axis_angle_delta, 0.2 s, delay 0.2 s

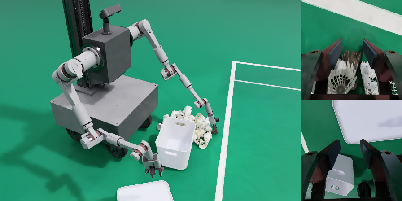R 588 -363 223, 6 28 -96, -89 -43 -18, 40. L 737 404 28, 32 18 -93, 48 -88 0, 41. Base. Camera 1036 -1276 1435, -39 73 -56, 88 47 0

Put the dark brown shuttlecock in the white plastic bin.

right position: 0.0 0.0 0.0; gripper: 4.0
left position: -0.5 -0.2 -0.1; rotation: -0.62 -0.26 0.74 0.1; gripper: 4.2
base: 0.0 0.0 0.0
